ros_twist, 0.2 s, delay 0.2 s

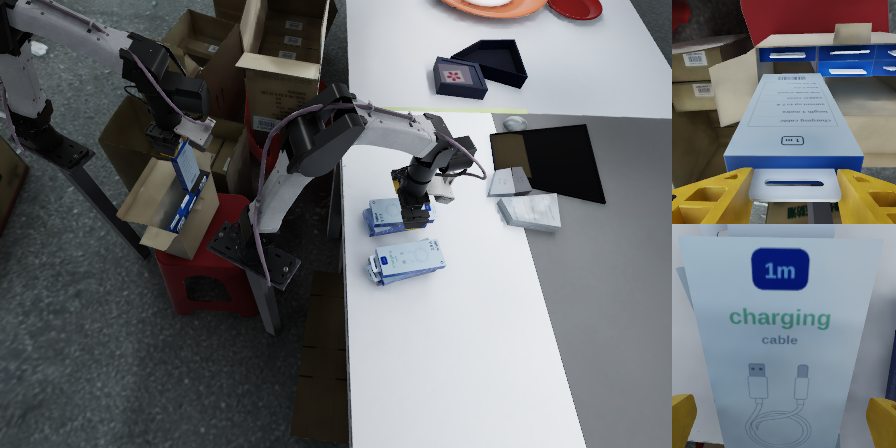R 266 -570 68, -1 2 -100, -81 -58 0, 86. L 132 -12 85, 0 6 -100, -98 -21 -1, 40. Camera -275 -604 865, 46 17 -87, 47 -88 7

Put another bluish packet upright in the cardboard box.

right_twist: {linear: {x: 0.000, y: -0.001, z: -0.025}, angular: {x: -0.01, y: -0.01, z: 0.00}}
right_gripper: {position: 0.087}
left_twist: {linear: {x: 0.023, y: 0.010, z: -0.005}, angular: {x: 0.01, y: 0.01, z: 0.04}}
left_gripper: {position: 0.035}
